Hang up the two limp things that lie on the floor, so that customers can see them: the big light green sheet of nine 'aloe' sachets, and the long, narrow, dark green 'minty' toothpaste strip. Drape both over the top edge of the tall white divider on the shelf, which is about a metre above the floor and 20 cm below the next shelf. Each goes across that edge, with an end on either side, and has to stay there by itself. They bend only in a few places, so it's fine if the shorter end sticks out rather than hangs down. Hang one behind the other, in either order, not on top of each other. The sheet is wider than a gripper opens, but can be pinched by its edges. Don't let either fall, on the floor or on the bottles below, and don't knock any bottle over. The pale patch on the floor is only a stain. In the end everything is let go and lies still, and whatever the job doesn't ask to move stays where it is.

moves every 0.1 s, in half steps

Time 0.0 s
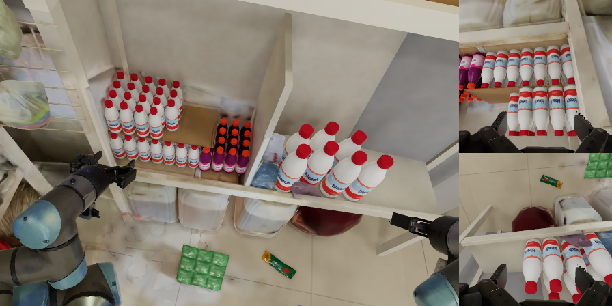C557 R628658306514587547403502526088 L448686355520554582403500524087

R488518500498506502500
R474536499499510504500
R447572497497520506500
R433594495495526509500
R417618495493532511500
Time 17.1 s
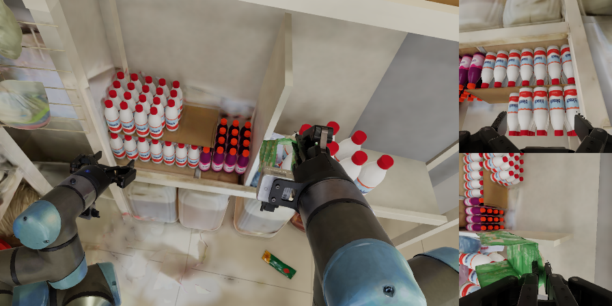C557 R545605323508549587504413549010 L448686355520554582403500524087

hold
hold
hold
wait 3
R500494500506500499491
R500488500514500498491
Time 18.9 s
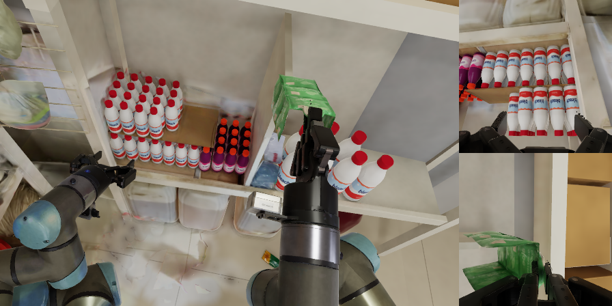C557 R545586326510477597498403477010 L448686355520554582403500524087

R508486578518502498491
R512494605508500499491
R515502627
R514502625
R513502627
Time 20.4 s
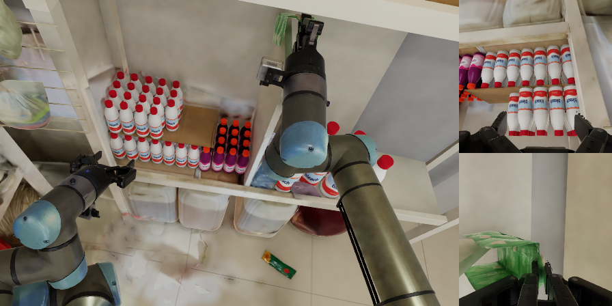C557 R552592392511493599499400493010 L448686355520554582403500524087

R499546492458500505491
R499544492458500505491
R499542490458498505491
R498542486458500505491
R500540484458500505491
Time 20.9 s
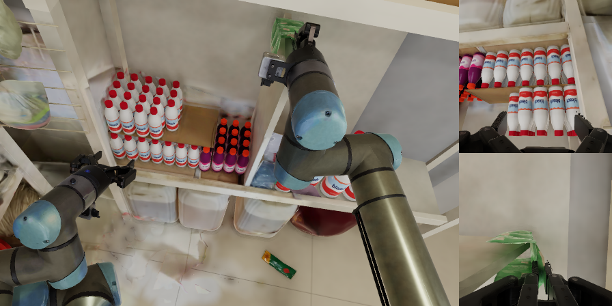C557 R551603390510528596503404527010 L448686355520554582403500524087

R500538486462500503491
R500534486464500505491
R499526490472500504491
R499518492478500503491
R500510498490500501491
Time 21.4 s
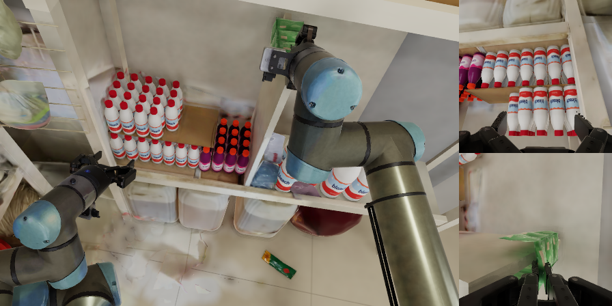C557 R551609387509549586505413549010 L448686355520554582403500524087

R502506500
hold
hold
hold
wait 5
R500498500500500500515
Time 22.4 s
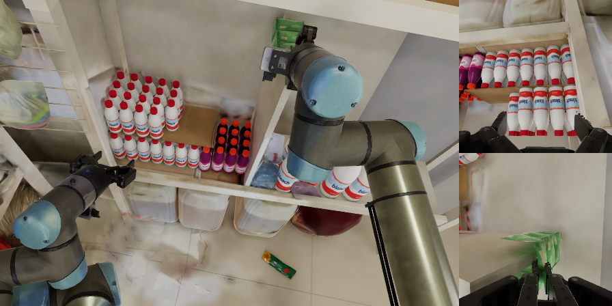C557 R551610387510550586506413550010 L448686355520554582403500524087

R500494502500500500515
R501492504500500500517
R499492504500500500509
R497494496
R498494486
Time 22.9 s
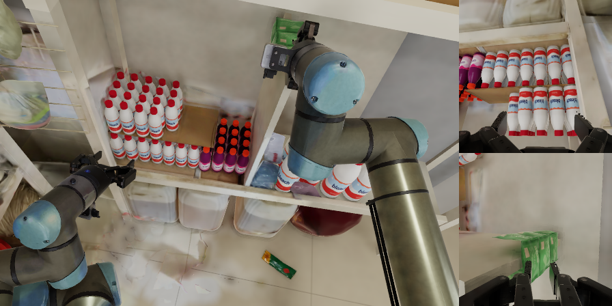C557 R551608387510550586506413550026 L448686355520554582403500524087

R496490468
R495486458
R492484442
R494486436498500500500
R488492411492500501506
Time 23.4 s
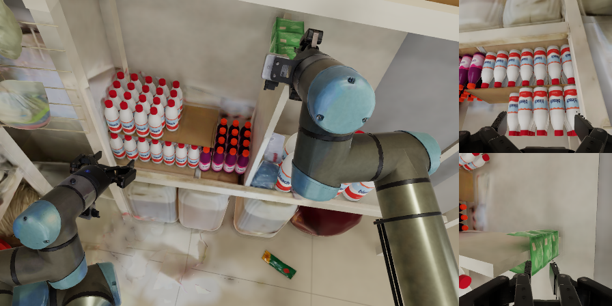C557 R550605376509551586506414550026 L448686355520554582403500524087

R486498395486500502506
R484502379484500500512
R484504379484500500506
R485504385486498502510
R486502391486498502505
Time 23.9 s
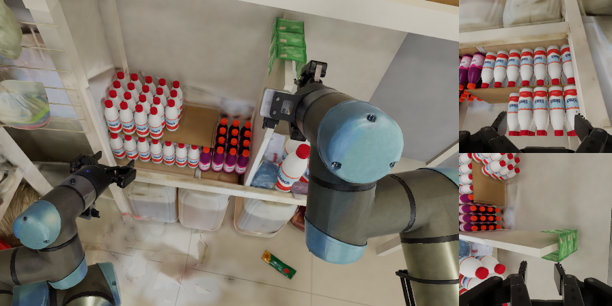C557 R547605349509561579507420560040 L448686355520554582403500524087

R489502419490500501507
R490502441492500501500
R496500472
R498500488
hold
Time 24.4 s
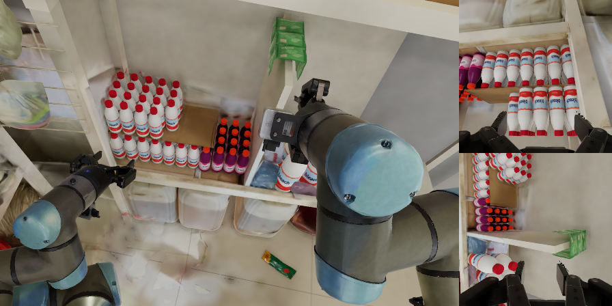C557 R545605339508564576507423564045 L448686355520554582403500524087

hold
R497524496494500499500
R495546493490500499500
R490592483480500503500
R487618478474500503500
R486646472468500504500
